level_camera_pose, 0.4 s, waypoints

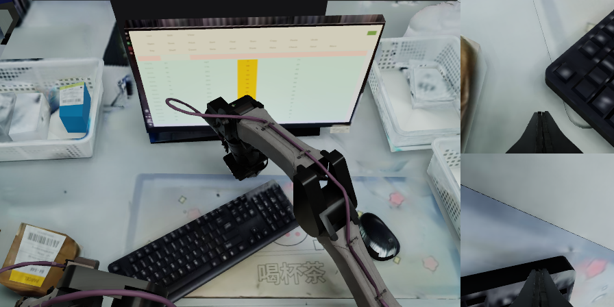R 60 826 544, 24 97 11, 85 -26 46, 0. L -290 830 261, 13 68 72, 98 3 -21, 0. Camera 883, 0 81 59, 100 0 0
R515707386524597511585474546000 L428708315513568572598503479000

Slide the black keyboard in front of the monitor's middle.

R516712386527596508584472547000 L430713315528567569596486475000
